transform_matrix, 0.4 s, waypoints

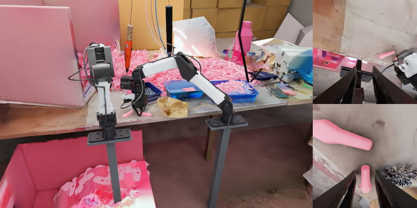R 184 129 13, 0 -1 -100, 87 -50 0, 41. L 194 322 143, -1 -1 -100, 33 -94 0, 36. Camera -950 274 727, 85 -18 -50, -20 -98 0
right matrix: 0.498 0.867 -0.002 0.184 0.867 -0.498 -0.006 0.129 -0.006 0.002 -1.000 0.013; gripper: 0.041
left matrix: 0.942 0.334 -0.008 0.194 0.334 -0.942 -0.006 0.322 -0.009 0.003 -1.000 0.143; gripper: 0.036

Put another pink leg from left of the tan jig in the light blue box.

right matrix: 0.499 0.867 0.000 0.185 0.867 -0.499 -0.002 0.130 -0.002 0.001 -1.000 0.014; gripper: 0.000
left gripper: 0.037
